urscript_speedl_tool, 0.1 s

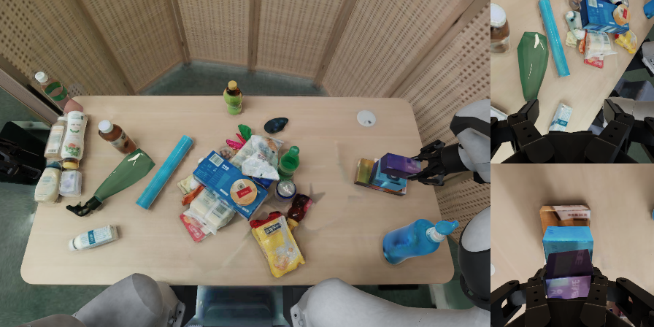R 515 763 273, -34 94 10, -29 0 -96, 44. L -502 596 221, 57 81 -11, 59 -50 -63, 79. Camera 907, 0 93 36, 100 0 0

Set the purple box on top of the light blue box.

speedl(in_tool([0.018, -0.001, 0.050, 0.00, 0.00, 0.00]), a=5) # right
rq_move(178) # right
speedl(in_tool([0.000, 0.000, 0.000, 0.00, 0.00, 0.00]), a=5) # left
rq_move(17) # left
